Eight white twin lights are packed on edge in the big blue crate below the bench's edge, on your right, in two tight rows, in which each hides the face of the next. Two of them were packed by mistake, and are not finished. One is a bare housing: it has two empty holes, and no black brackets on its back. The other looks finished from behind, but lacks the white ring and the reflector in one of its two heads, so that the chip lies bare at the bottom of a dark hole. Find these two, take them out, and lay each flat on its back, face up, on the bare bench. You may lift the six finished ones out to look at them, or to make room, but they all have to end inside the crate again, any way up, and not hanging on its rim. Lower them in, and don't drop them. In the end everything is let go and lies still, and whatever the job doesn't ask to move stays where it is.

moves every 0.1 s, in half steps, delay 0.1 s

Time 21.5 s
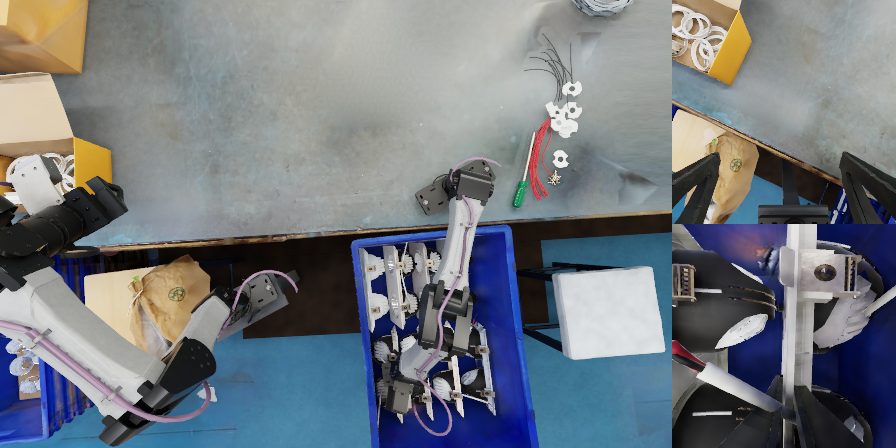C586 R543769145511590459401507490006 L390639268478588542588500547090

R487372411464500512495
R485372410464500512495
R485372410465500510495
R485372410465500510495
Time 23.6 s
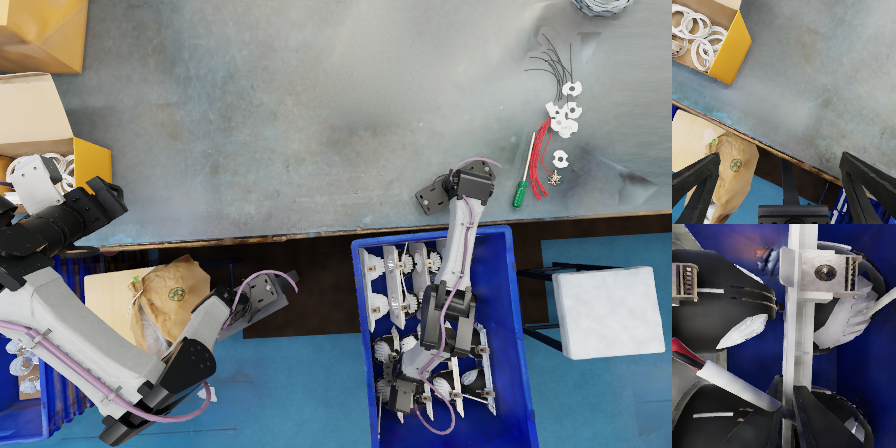C586 R543769145508590458401504490005 L390639268478588542588500547090

R508380418465494510495
R508382418465492509495
R509382416466492507496
R509382416467492505495
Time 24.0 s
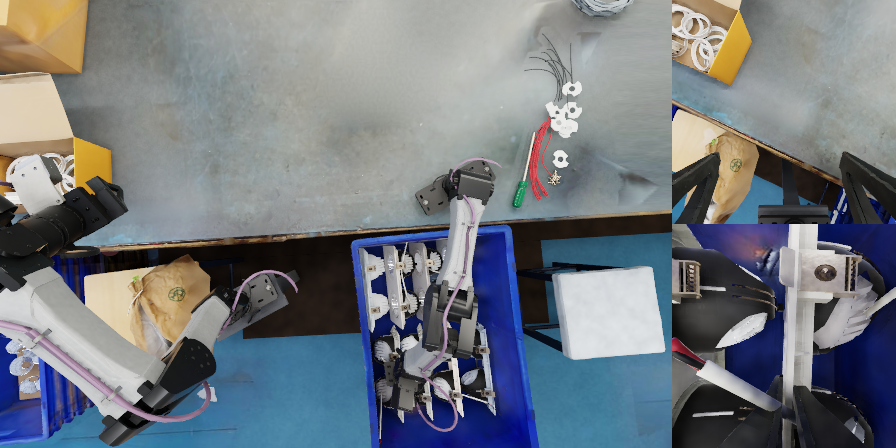C586 R543769145506590457400502490005 L390639268478588542588500547090

R509382416467492505496
R509382416467492505496
R509382416469492506496
R509382416467492505496
R509382416467492505496
R509382416467492505496
R509382416467492505496
R509382416467492505496
R507374416466492507496
R506378417467494505496
R506382424470494504496
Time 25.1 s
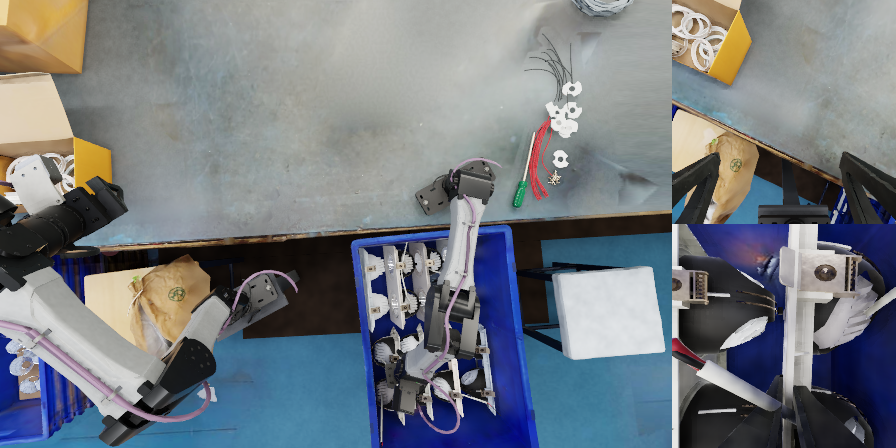C586 R543766144504589456401500489005 L390639268478588542588500547090

R505390434471496500496
R505394441471496500496
R502390442471498500496
R500388441473500501496
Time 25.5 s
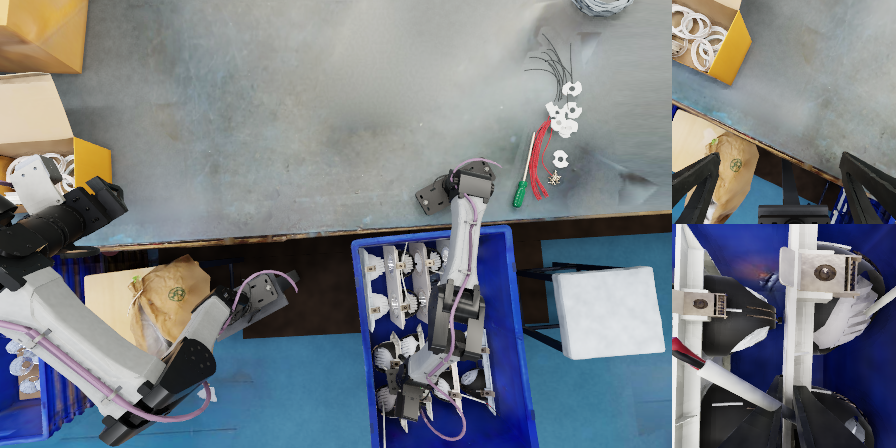C586 R544760143503589454401497488005 L390639268478588542588500547090

R496388441473500501496
R495388443473502501496
R493384447473504501496
R492380450476504500496
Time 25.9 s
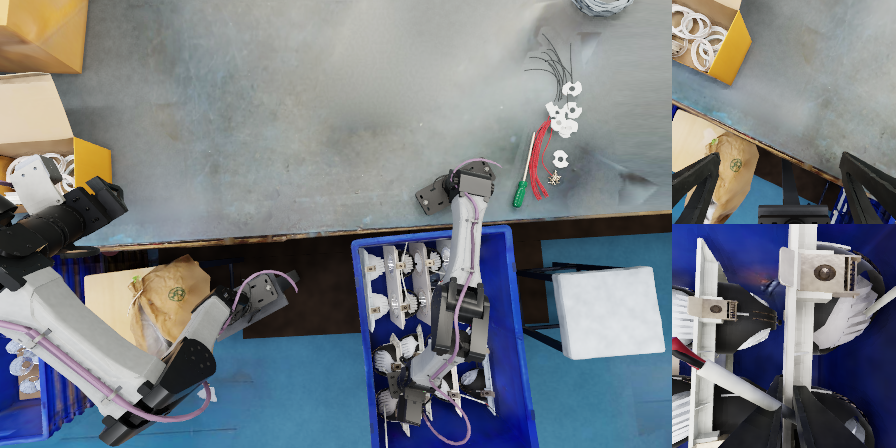C586 R543755143502589454401495486005 L390639268478588542588500547090

R491380457478508499496
R493380462483508499496
R496380470486508498496
R500384476489508495495
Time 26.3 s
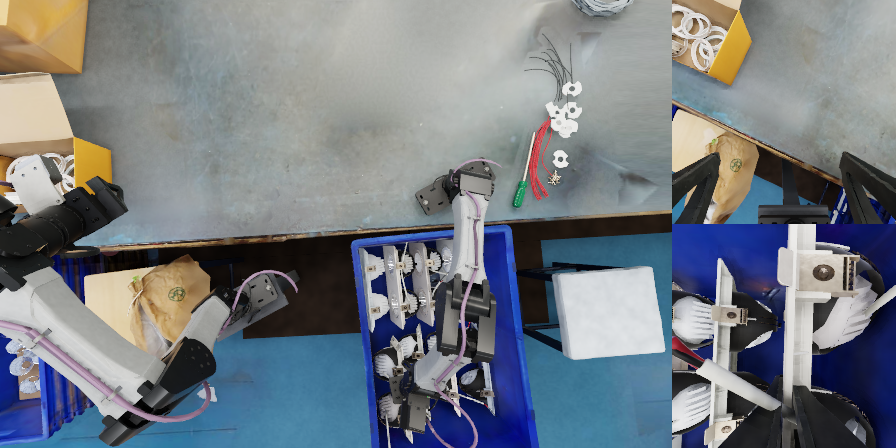C586 R544746143502589454401495486005 L390639268478588542588500547090

R497396483491506496495
R496406489494506495495
R506410496496506489496
R509426495497506488496
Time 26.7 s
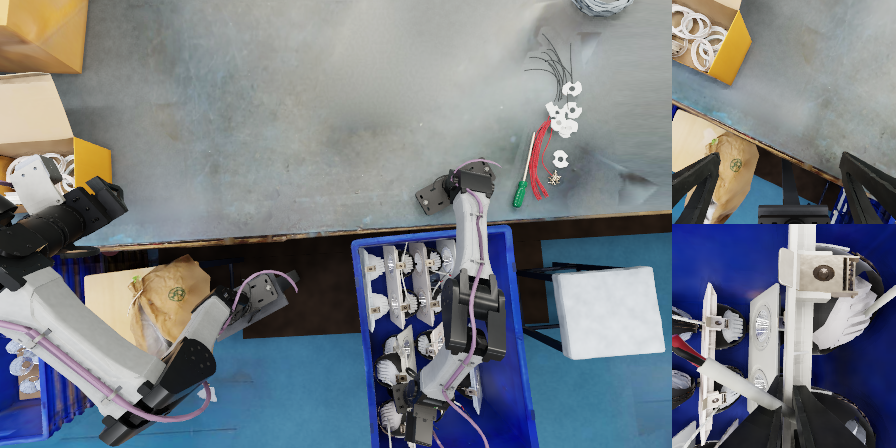C586 R544735142501589454401495487005 L390639268478588542588500547090

R502448495497504492496
R492470494495504496496
R485478493496506498496
R481478494496506500496
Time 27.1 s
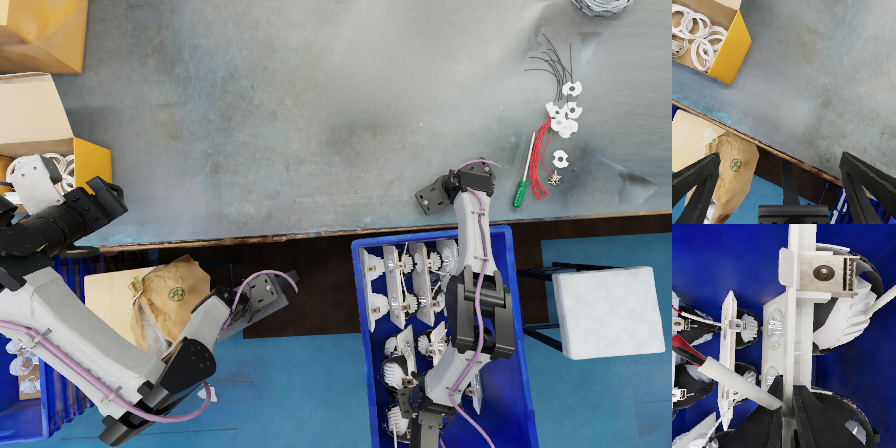C586 R548730143506589454401500486005 L390639268478588542588500547090

R479478493495506502496
R479478493495506502496
R479478493495506502496
R481456498495510502496
R483434503492514503496
R486402522487526505496
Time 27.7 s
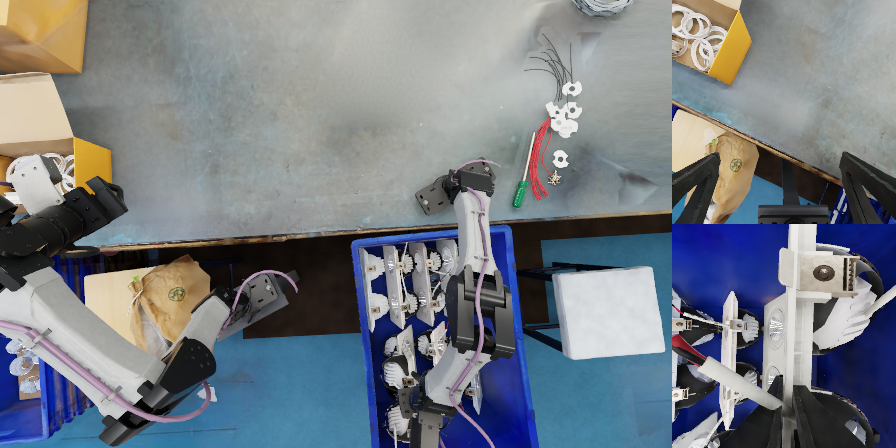C586 R548729143506588454401500487005 L390639268478588542588500547090

R488378536483538508496
R484376550478546510496
R477382551471552511496
R464398556467556509496
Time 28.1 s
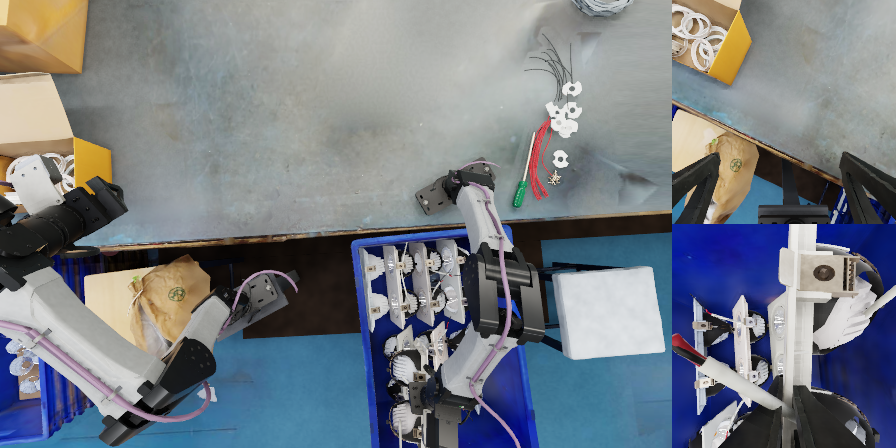C586 R551713152501586449400501499005 L390639268478588542588500547090

R452412564466562511496
R439420567465564510496
R433420571462564511496
R430422563462560511496
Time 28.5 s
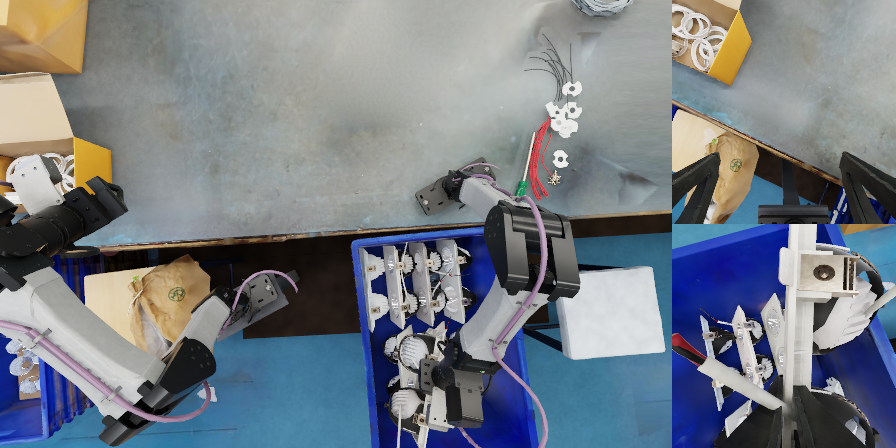C586 R551701166488580441402502522005 L390639268478588542588500547090

R427424555461556513496
R428434538464550512496
R425438541466550513496
R422442546466550513496
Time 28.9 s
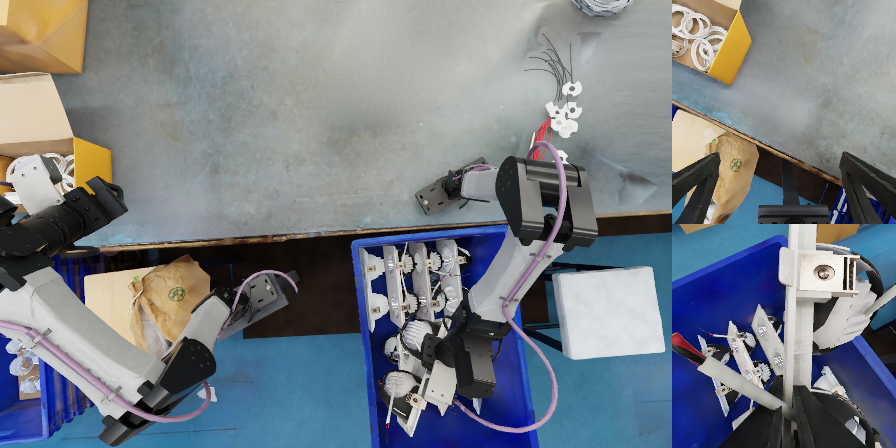C586 R547692178477572435408506539005 L390639268478588542588500547090

R421446548467548514496
R413442553469550515496
R406438552467552516496
R407440551468550517496
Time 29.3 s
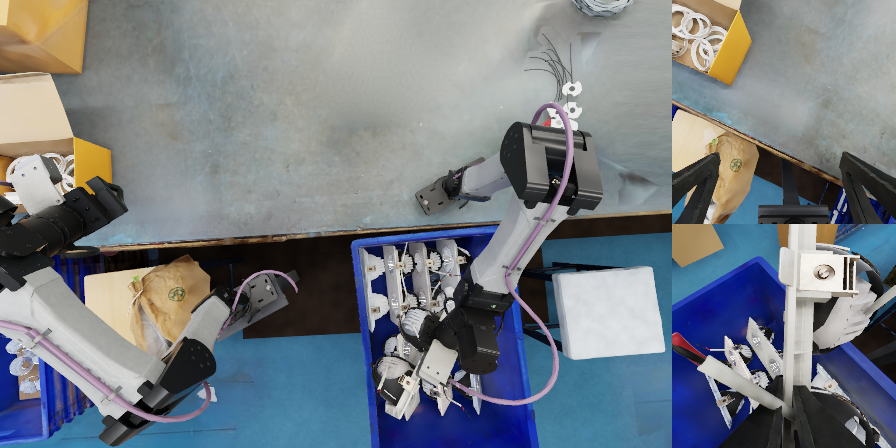C586 R543686187467565431415511551005 L390639268478588542588500547090

R406440554468552518496
R406440559468554517496
R409444556468552517496
R407442561468552517496
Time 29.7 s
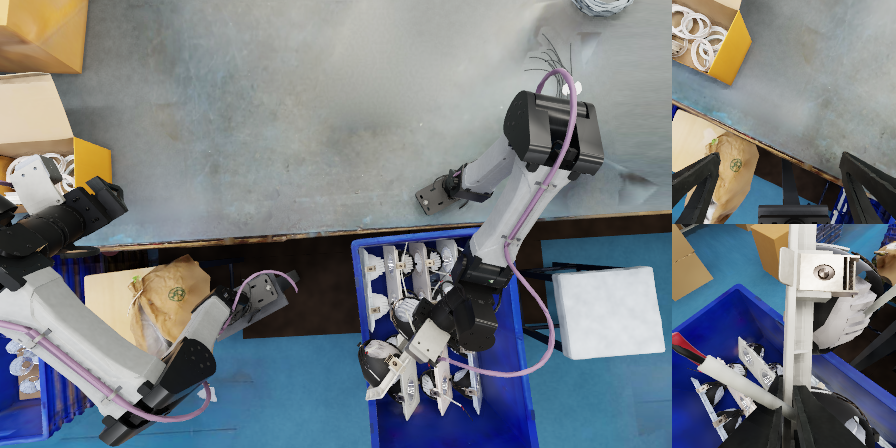C586 R536680196455556431423516562005 L390639268478588542588500547090

R403440564468554518496
R409442562470552517496
R407440566470552517496
R408440568470554517496
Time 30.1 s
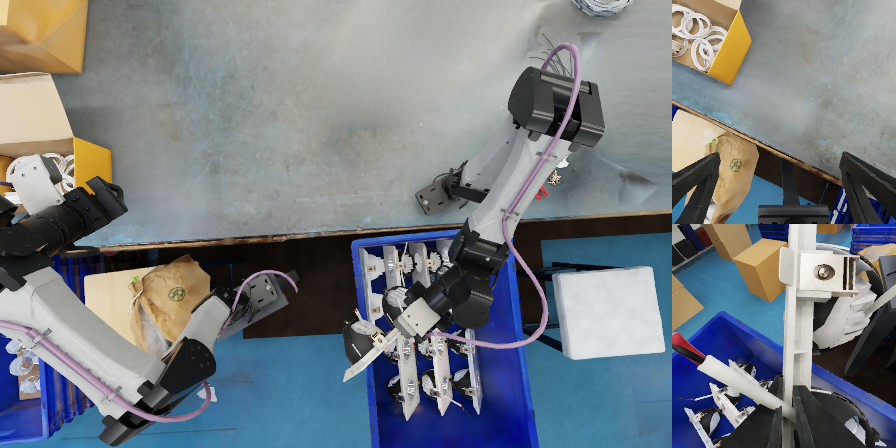C586 R528675206443548433434522572005 L390639268478588542588500547090

R413444568472552518496
R413446573472554518496
R411446576472554518496
R417448572475552517496
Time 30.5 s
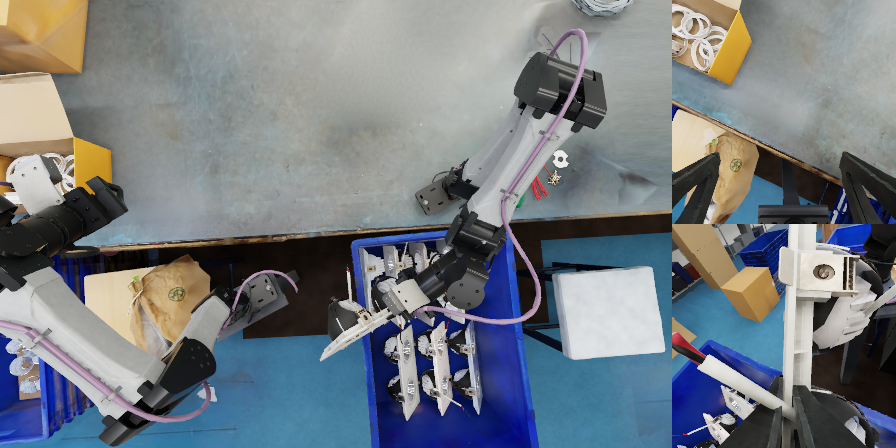C586 R520670215432540439445528579005 L390639268478588542588500547090

R415446578472552518496
R418444581472554518496
R424450578474550519496
R424450582472552518496
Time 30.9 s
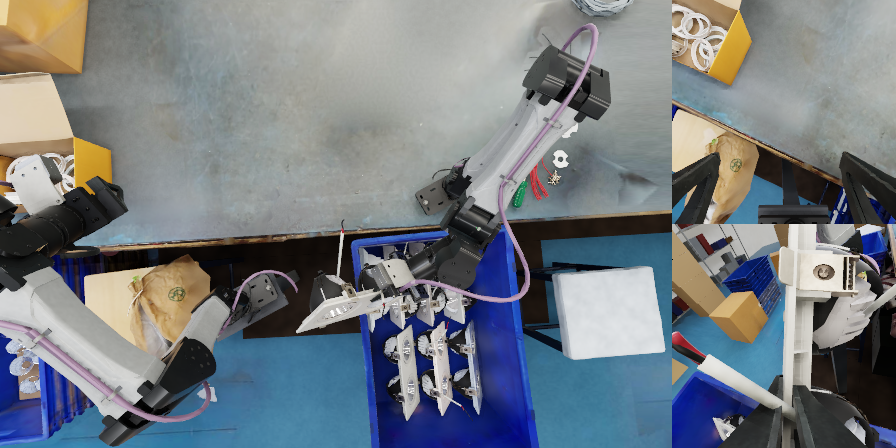C586 R512666225421532448459534584005 L390639268478588542588500547090

R424450587472552518496
R429452580473548516496
R429452585472550518496
R432452588471552520496
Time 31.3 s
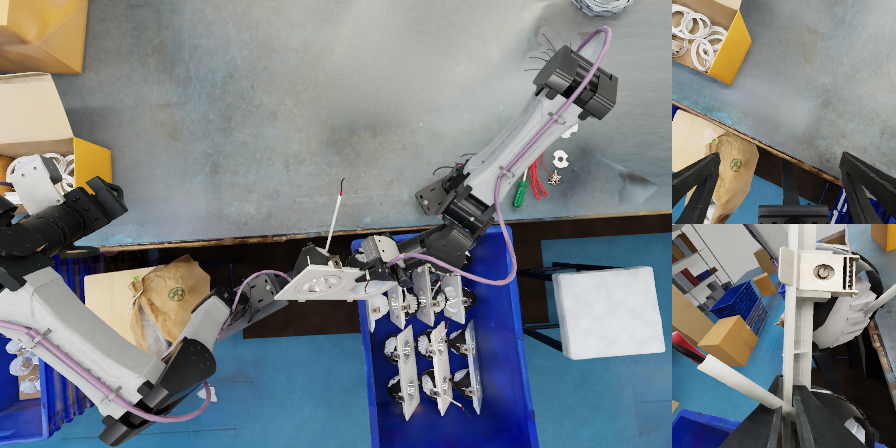C586 R504663235412526460472541587005 L390639268478588542588500547090

R439458582473548521496
R438458589471548520496
R438458595470550524496
R444458587471546522496
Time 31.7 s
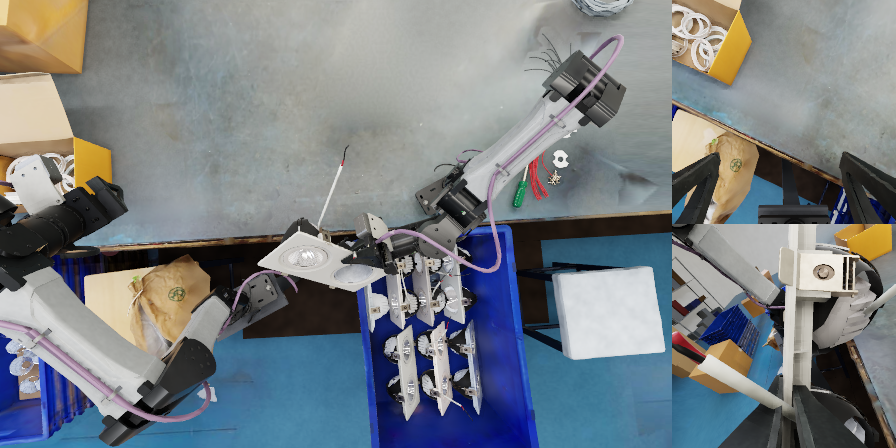C586 R497662245406519473485549586005 L390639268478588542588500547090

R445460589470546524496
R446464592470546524496
R451470585473542521496
R453472591472542523496
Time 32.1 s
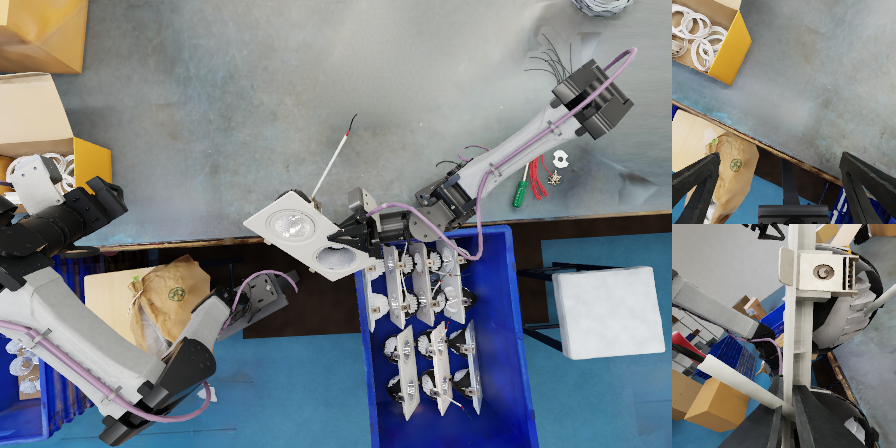C586 R491659257401512488497558582005 L390639268478588542588500547090

R456472594472542525496
R459472587473540525496
R463472593473540525496
R464470596472540529496
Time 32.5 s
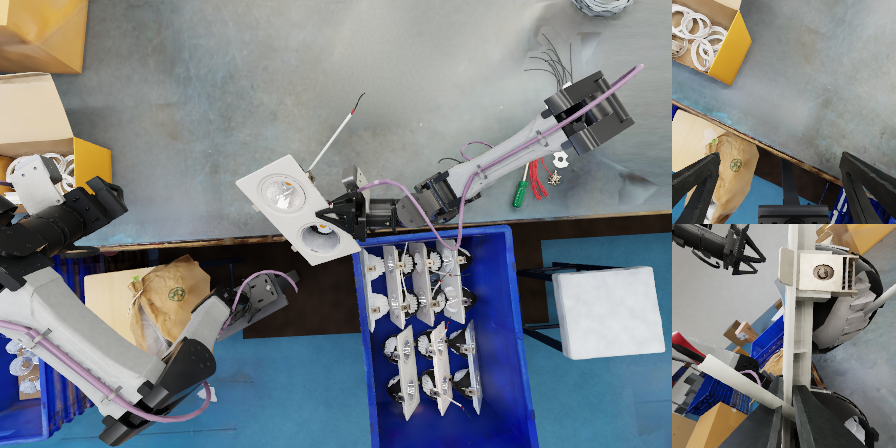C586 R485660269400507503507565575005 L390639268478588542588500547090

R467470593474538528496
R470474596474538530496
R472474597473538532496
R476474592475534531496
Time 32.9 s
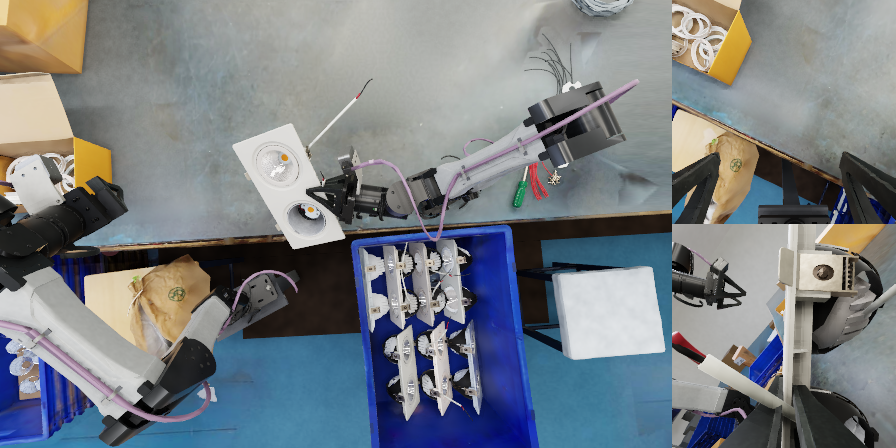C586 R481660281402502518514573567005 L390639268478588542588500547090

R476476597475536532496
R477472599474536534496
R478472593476534533496
R476470597476536535496
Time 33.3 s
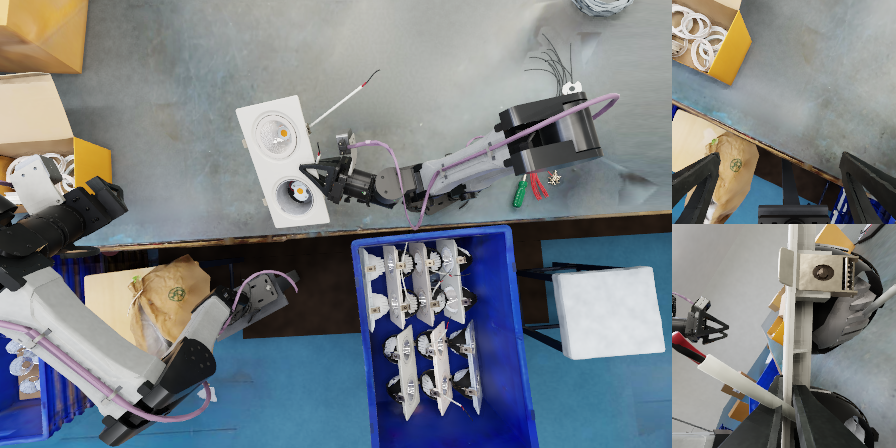C586 R477662293405499533519580557005 L390639268478588542588500547090

R474462598476536540496
R475458594478534540496
R478462602478536540496
R481468606478538540496
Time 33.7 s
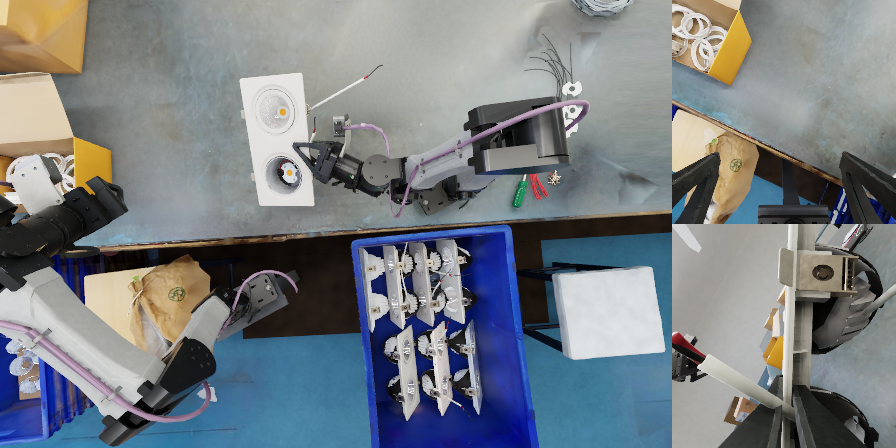C586 R474663305411496545519587546005 L390639268478588542588500547090

R481474601478536539496
R483482602478538539496
R484486605478538539496
R486488601481536538496
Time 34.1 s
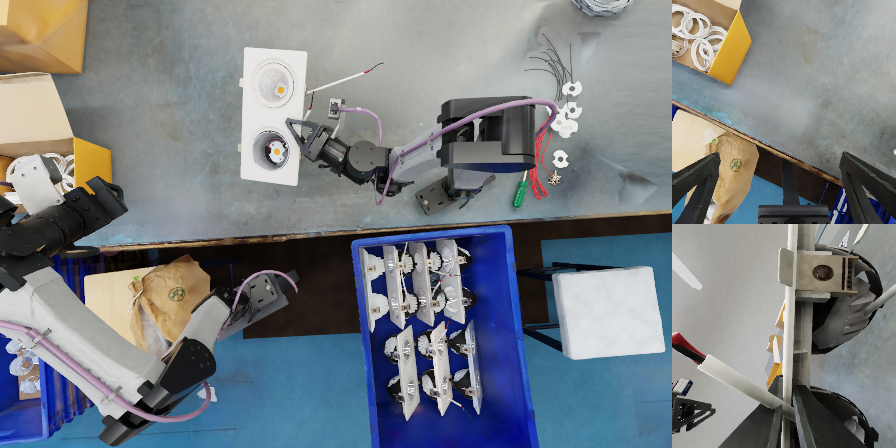C586 R470664318419493558516593534005 L390639268478588542588500547090

R490492605481536538496
R494498607481536538496
R494502607482536536496
R496508608484536537496
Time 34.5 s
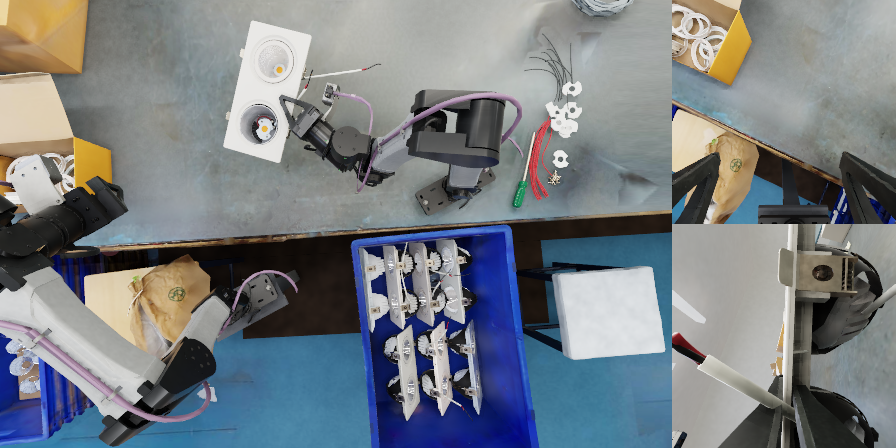C586 R467665332429491570510597523005 L390639268478588542588500547090

R498514607484536535496
R500518607484536535496
R505524607484534535496
R508528609486534536496
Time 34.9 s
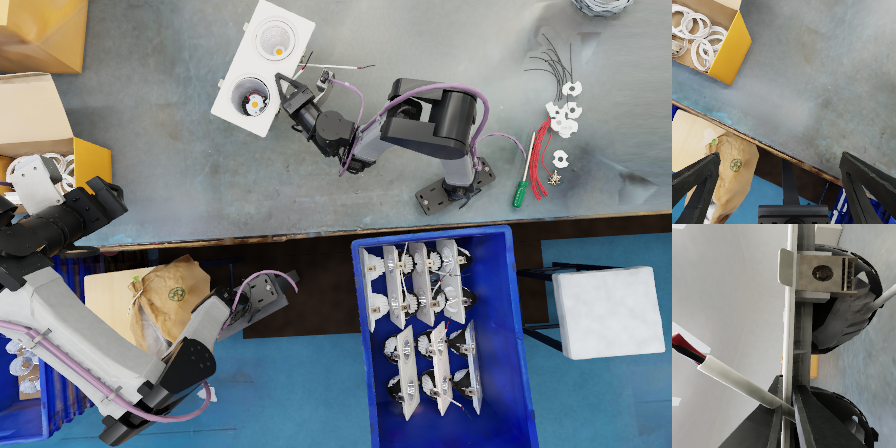C586 R464668345441490580502599514005 L390639268478588542588500547090

R511536608487534534496
R512528580490528526496
R517534575490526526496
R517542575492526527496
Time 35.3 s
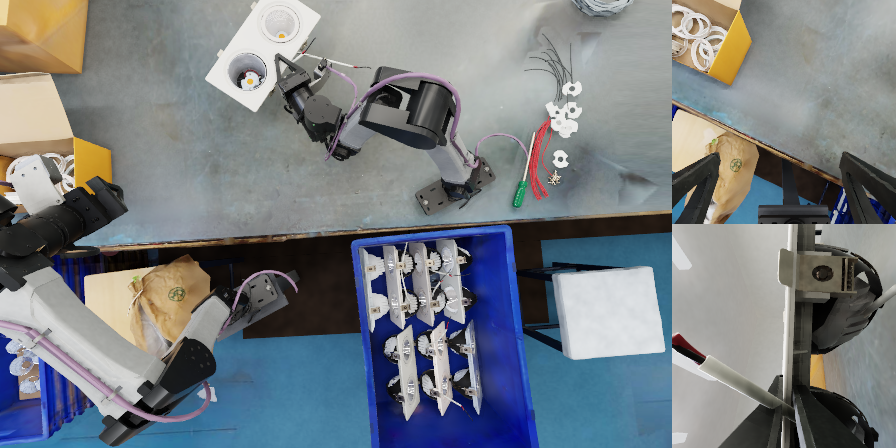C586 R463672358452490587493599508005 L390639268478588542588500547090

R513556589492528527496
R517580575493526521496
R525586557495522515496
R525580537496518514496
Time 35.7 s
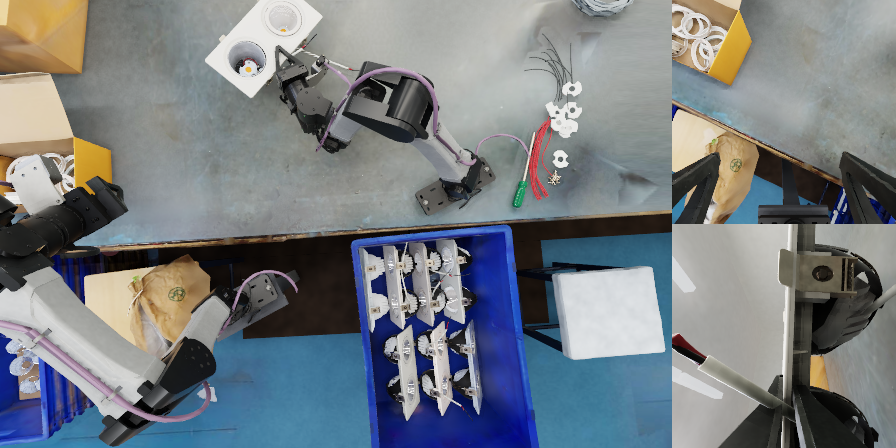C586 R462681367460491591487599504005 L390639268478588542588500547090

R523560528500514515496
R521538522502512514496
R524540520501512507496
R529548518498512499496
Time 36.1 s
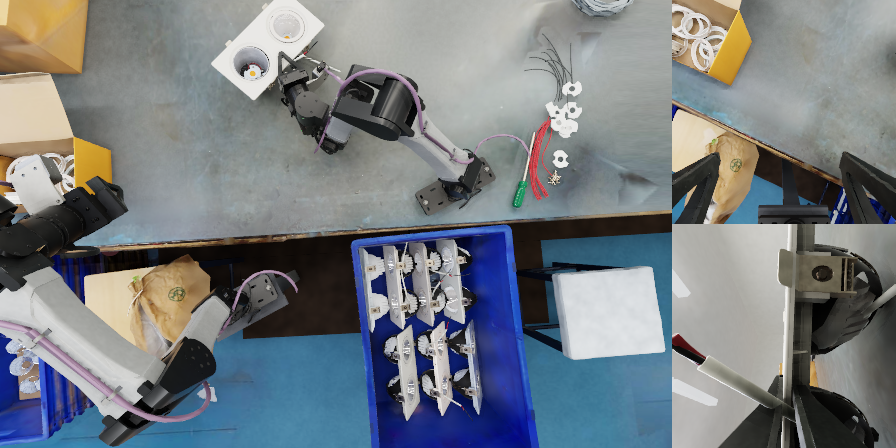C586 R462688369461493592488599502005 L390639268478588542588500547090

R529554518497512497496
R529562518495512491496
R530566516494512489496
R530572516493512486496
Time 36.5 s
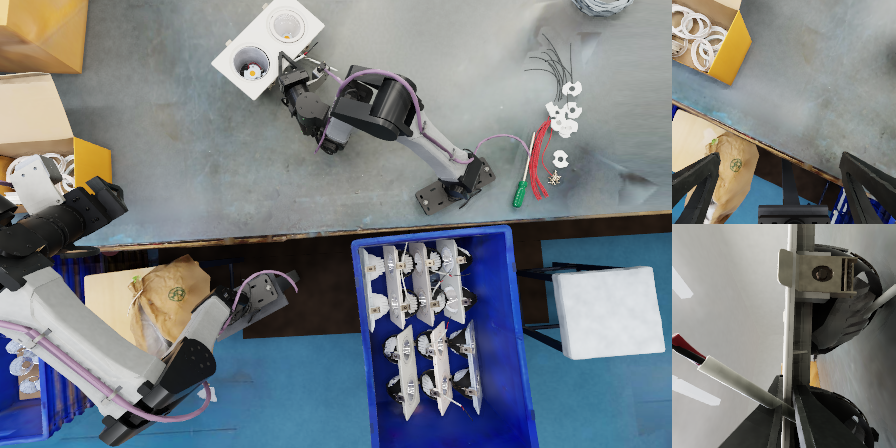C586 R462688369462492592487599503005 L390639268478588542588500547090

R530580516493512482496
R530582516493512482496
R530580516493512482496
R530580516493512482496
R529580518491512481496
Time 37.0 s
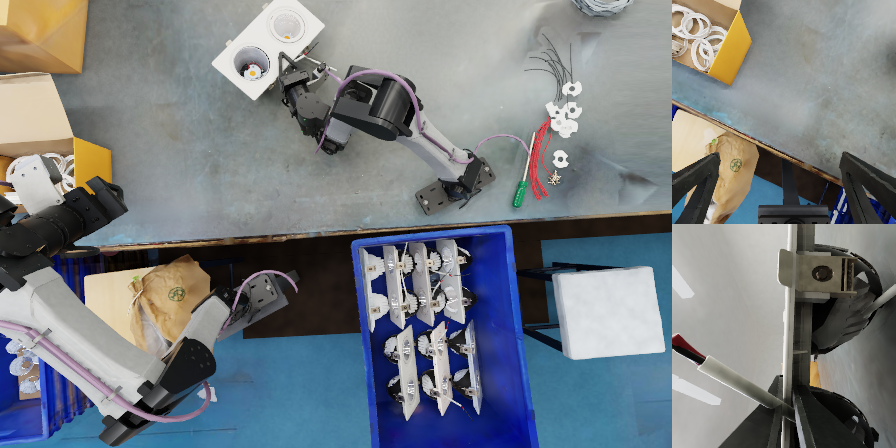C586 R462689369462491592486599503005 L390639268478588542588500547090

R529580518491512481496
R529580518491512481496
R530580516491512481496
R530580516491512481496
R528578515491510481496
R528578517491510481496
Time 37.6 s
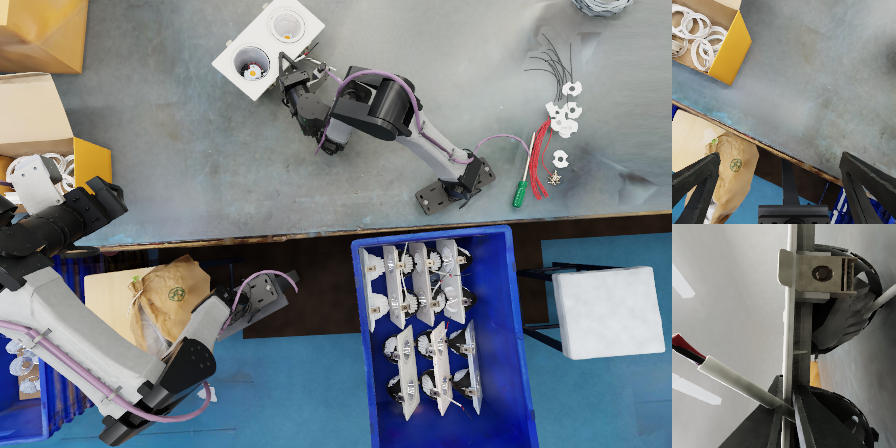C586 R462689369462491592486599504005 L390639268478588542588500547090

R528578517491510481496
R528578517491510481496
R526578516491510481496
R526578516489510480496
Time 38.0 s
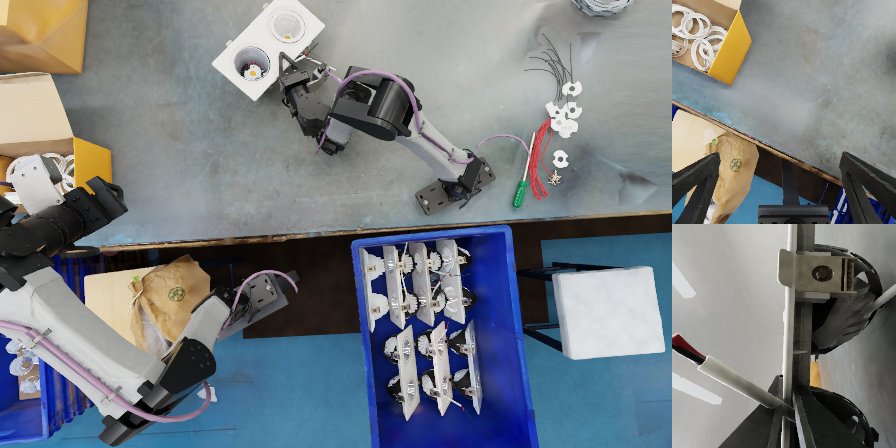C586 R462689369462491592486599504005 L390639268478588542588500547090

R526578516489510480496
R528578517489510480496
R528578517489510480496
R526578516489510480496
R528578517489510480496
R526578516489510480496
R526578516489510480496
R526578516489510480496
R526578516489510480496
R528578517489510480496
R527576514489510480496
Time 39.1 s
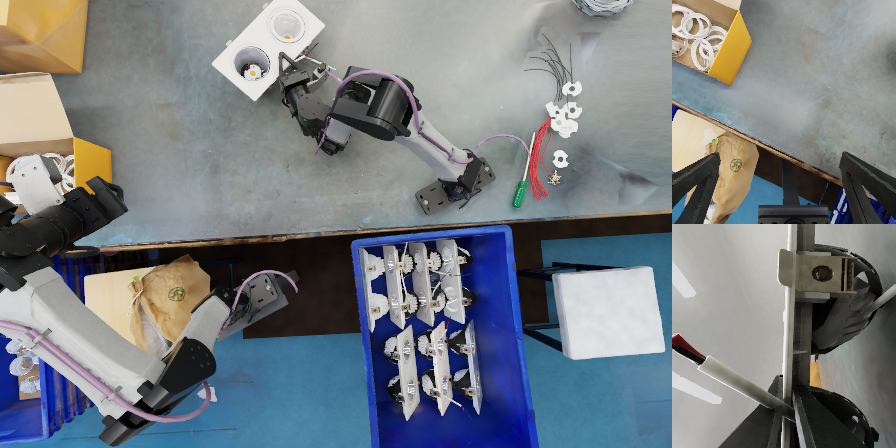C586 R462689369462490592486599505005 L390639268478588542588500547090

R526574511488508482496
R524574511487508479496
R524574511487508479496
R524574511487508479496
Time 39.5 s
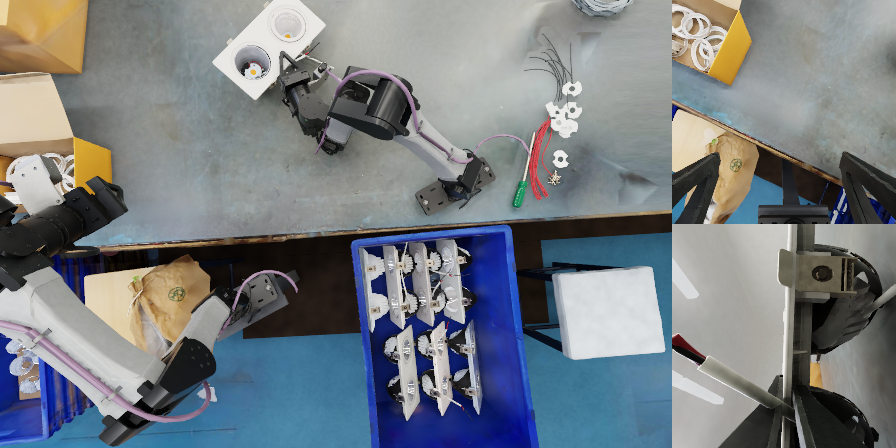C586 R462689369462489592485599506005 L390639268478588542588500547090

R524574511487508479496
R514570508486506472496
R505568509486506467496
R500566509485504465496
R503566508484504467496
R502562505484502467496
R498560504484502467496
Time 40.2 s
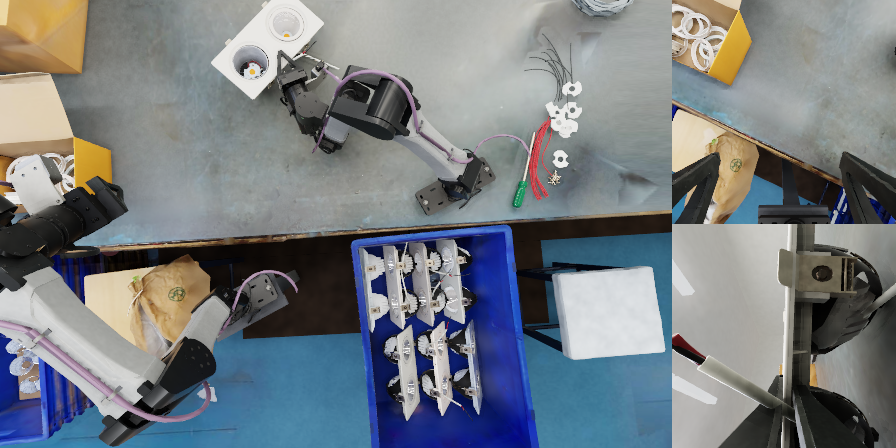C586 R461689370462491592490599506005 L390639268478588542588500547090

R495558502483500464496
R493556501483500464496
R496554498483500468496
R501554498485500474496
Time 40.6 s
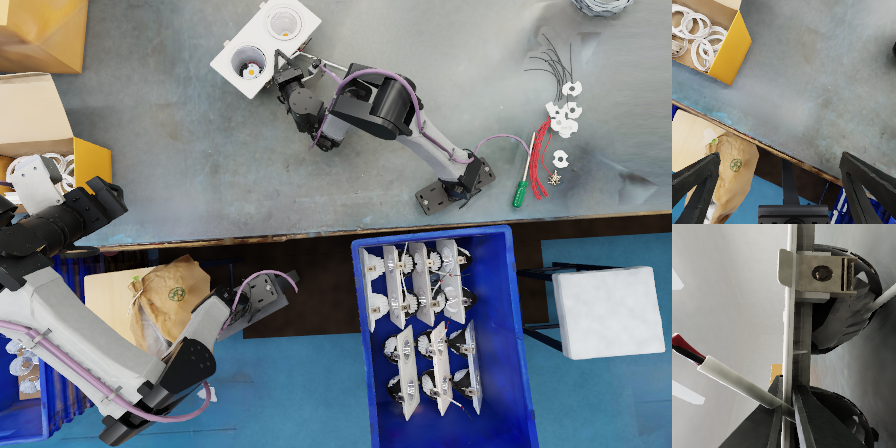C586 R459689371462495592497600504005 L390639268478588542588500547090

R503554497487500479496
R506554496487500479496
R506552496487500481496
R506552496487500481496
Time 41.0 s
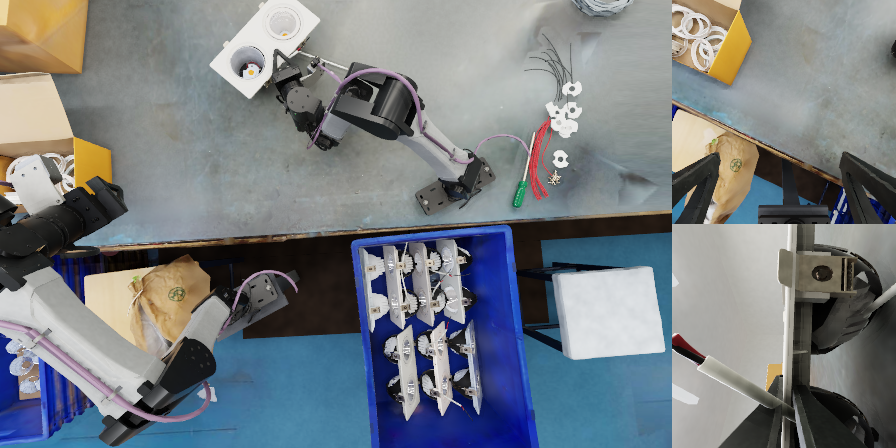C586 R459689371462496592499600503005 L390639268478588542588500547090

R506552496487500481496
R507552494488500482496
R507554494488500482496
R507552494488500482496
R507552494488500482496
R507552494488500482496
R507552494488500482496
R507552494488500482496
R507552494488500482496
R506550496488500482496
R506548496489500484496
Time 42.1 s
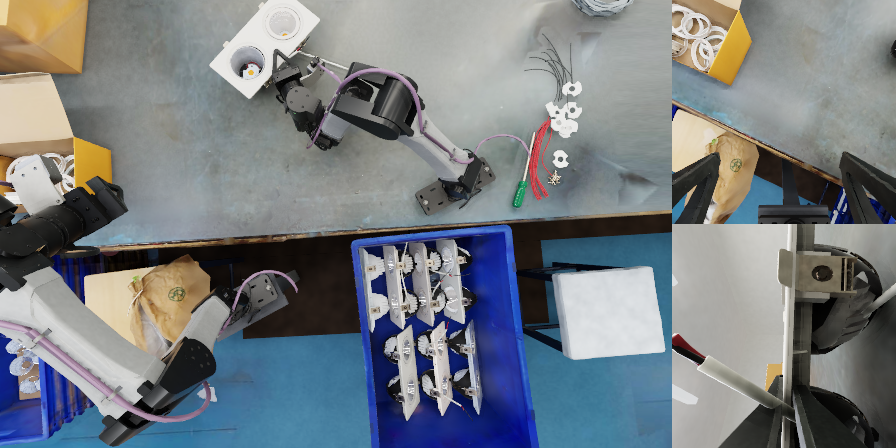C586 R459689371462497592500600503005 L390639268478588542588500547090

R508548497489500484496
R508548497489500484496
R509548495489500484496
R502528496491498490540
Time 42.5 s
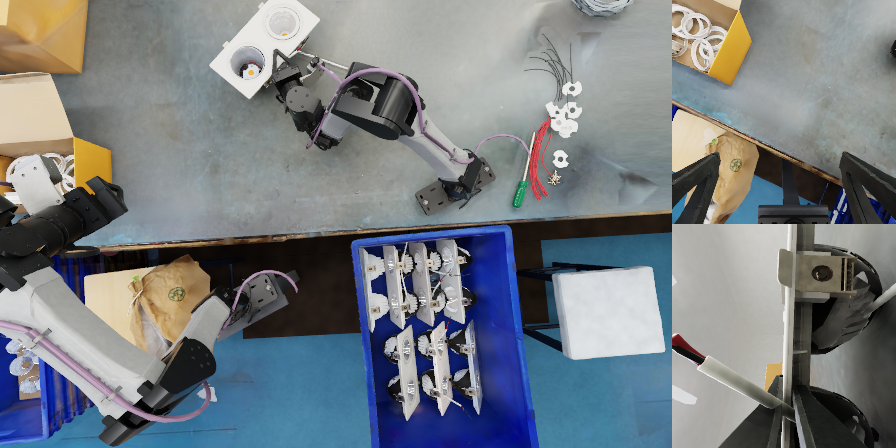C586 R458689371462497592500600503005 L390639268478588542588500547090

R497508497494498493540
R494486499499498497540
R488454501507496508523
R496448479509496510516
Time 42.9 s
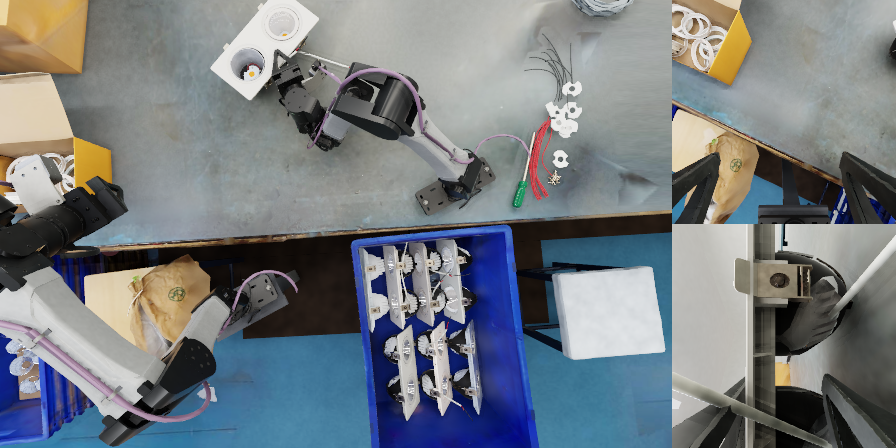C586 R459695370462505592506600497055 L390639268478588542588500547090

R506446457510498511505
R514440434512496508500
R513432418514494508500
R513424412516494507500
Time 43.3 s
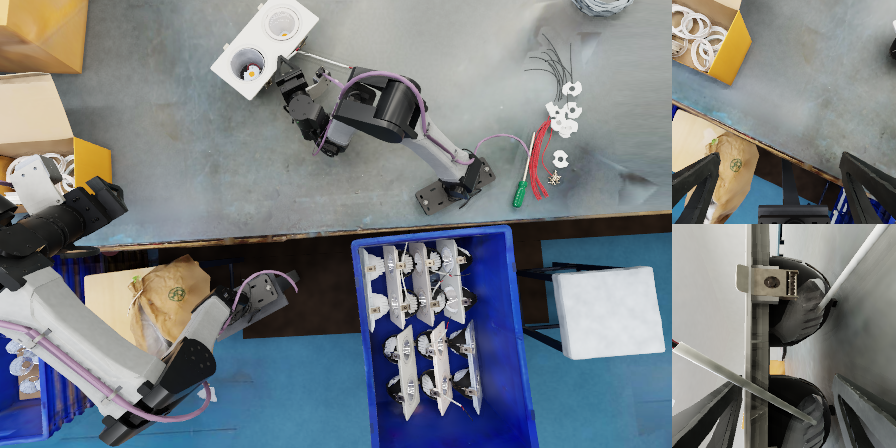C586 R462696364460507591509600496065 L390639268478588542588500547090

R510426439516496509500
R506424442519494502500
R505422439520490496500
R506420424523484488500
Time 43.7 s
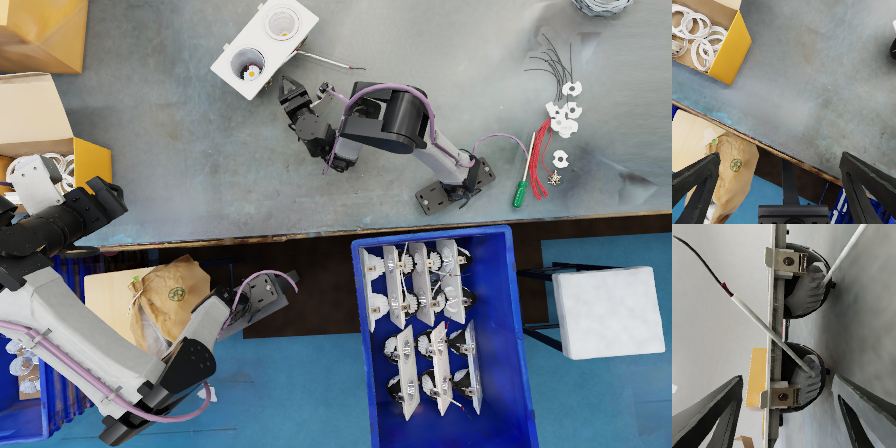C586 R464693352456506589512599499065 L390639268478588542588500547090

R502416413524480485500
R502420413527478484500
R501430428524482485500
R503436429526480481500
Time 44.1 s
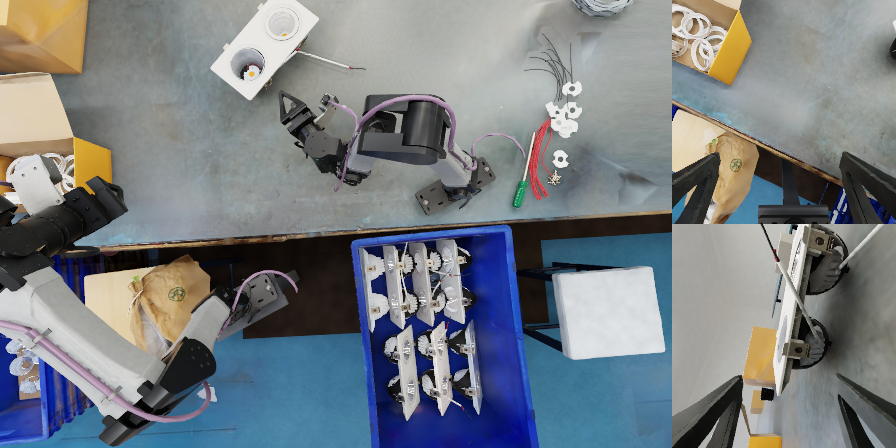C586 R466687339446505584522597508065 L390639268478588542588500547090

R506438424527478479500
R505446434526480481500
R503450429527478479500
R503456425528476475500
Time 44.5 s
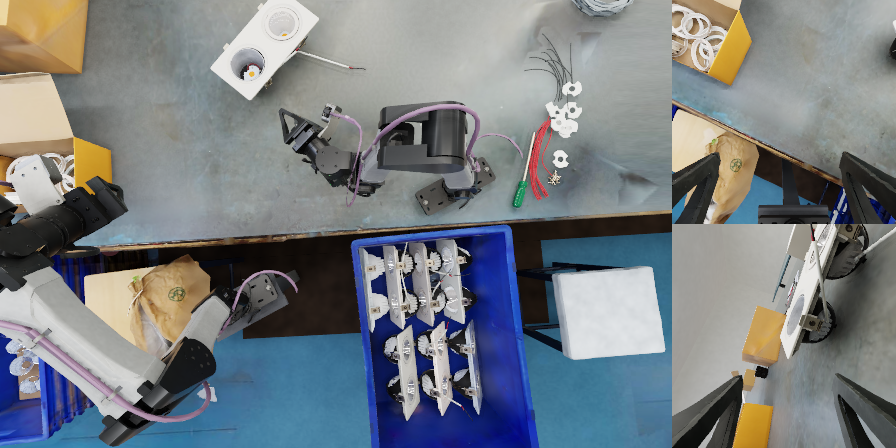C586 R468682327437505578531593519065 L390639268478588542588500547090

R503460435524478480500
R503460429527476479500
R505466425528474477500
R504472436526478481500
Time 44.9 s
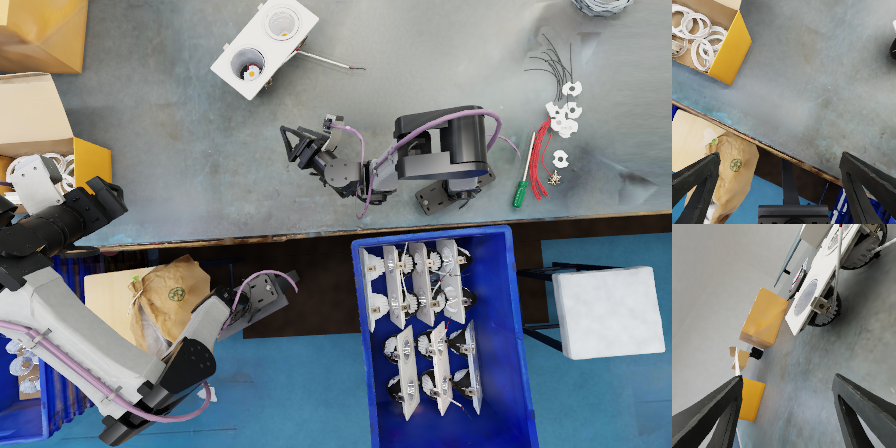C586 R470680317430506571540586532065 L390639268478588542588500547090

R503472429526476481500
R507474426529474478500
R505474434525476483500
R505476430526474481500
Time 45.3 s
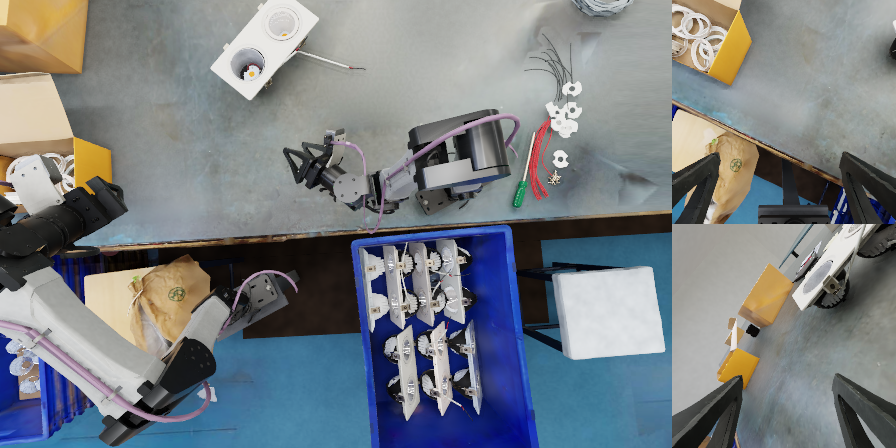C586 R471679306422509562545577545065 L390639268478588542588500547090

R507484426529474480500
R505486434525476483500
R508488429526474481500
R511488426528474482500
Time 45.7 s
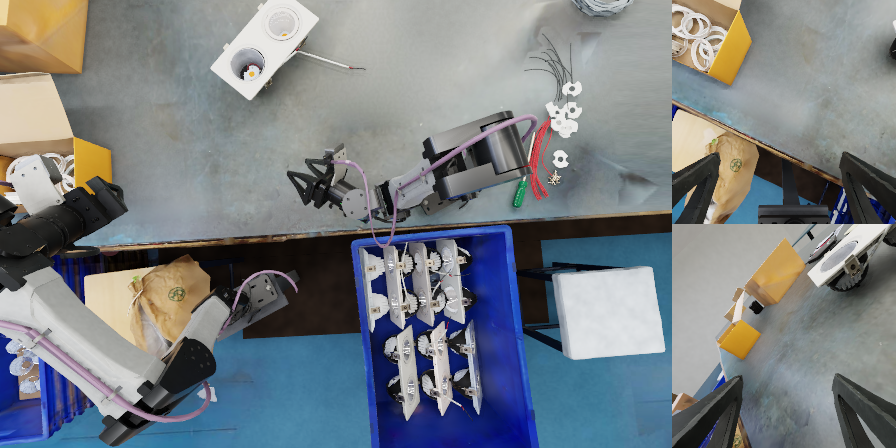C586 R473680295416512553546567558065 L390639268478588542588500547090

R510486434524476485500
R511490431527476484500
R515494432528476482500
R514492440525478487500
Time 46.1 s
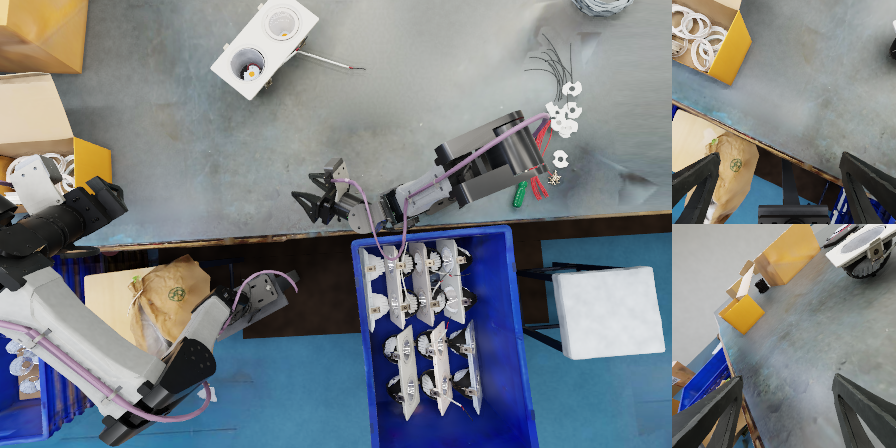C586 R475682285411517543545556570065 L390639268478588542588500547090

R518494436526476485500
R520496435529476484500
R517492442525480489500
R521494439527478488500
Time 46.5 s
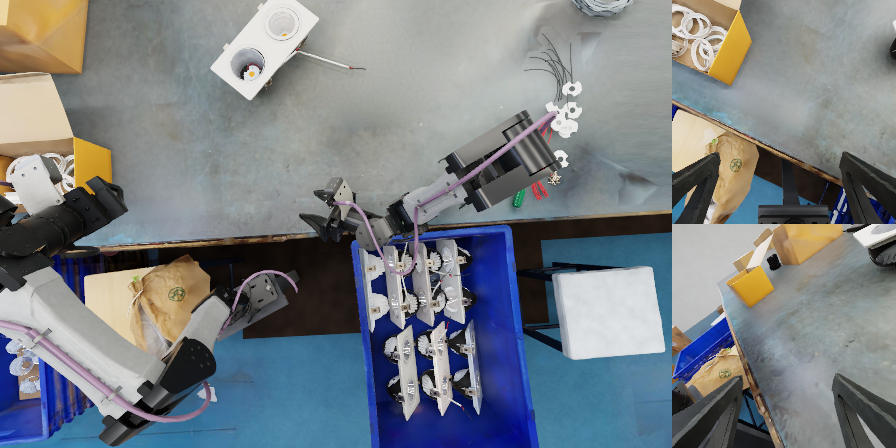C586 R479684273408522532539543581065 L390639268478588542588500547090

R525498439530476487500
R520492445526480492500
R525494443526476492500
R529498441529476489500
